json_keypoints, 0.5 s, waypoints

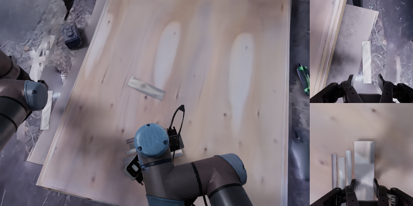R 482 51 120, 0 1 -100, -88 -47 0, 44. L 612 542 119, 1 0 -100, -24 97 0, 61. Camera 395 24 907, 34 8 -94, 22 -98 0
{"right": {"points": [481.9, 50.5, 239.6, 510.2, 66.3, 119.8, 453.7, 36.1, 119.5]}, "left": {"points": [611.7, 541.7, 238.9, 602.9, 581.0, 118.8, 622.0, 502.5, 118.9]}}

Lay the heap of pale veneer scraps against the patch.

{"right": {"points": [481.6, 51.7, 239.5, 492.7, 58.2, 119.6, 471.5, 46.9, 119.4]}, "left": {"points": [614.0, 555.1, 220.3, 603.9, 594.5, 100.2, 625.4, 515.8, 100.3]}}
